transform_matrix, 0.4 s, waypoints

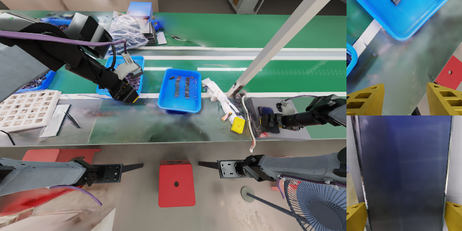R 217 -560 61, 22 -4 -98, -20 -98 0, 81. L 301 147 236, 17 -40 -90, -79 -60 12, 45. Camera 52 -2 560, 41 -3 -91, -3 -100 2
right matrix: 0.956 -0.198 0.216 0.217 -0.193 -0.980 -0.044 -0.560 0.220 0.000 -0.975 0.061; gripper: 0.081
left matrix: 0.587 -0.791 0.171 0.301 -0.693 -0.600 -0.399 0.147 0.419 0.115 -0.901 0.236; gripper: 0.045

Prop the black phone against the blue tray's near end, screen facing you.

right matrix: 0.960 -0.189 0.205 0.220 -0.187 -0.982 -0.031 -0.532 0.208 -0.008 -0.978 0.103; gripper: 0.065
left matrix: 0.587 -0.791 0.170 0.301 -0.693 -0.601 -0.399 0.147 0.418 0.116 -0.901 0.236
